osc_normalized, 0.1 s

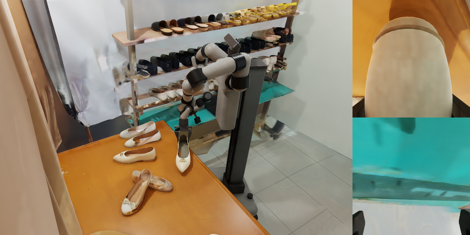R 214 -262 102, 40 -46 -79, 75 66 0, 79. L 276 172 214, 7 53 -84, -99 16 2, 54. Camera 427 1343 1191, -8 -82 -56, -100 9 0

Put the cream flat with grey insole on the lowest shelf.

[0.000, 0.000, 0.000, 0.000, 0.000, 0.000, -0.76, 0.049, -0.018, 0.066, 0.000, 0.000, 0.000, 0.72]
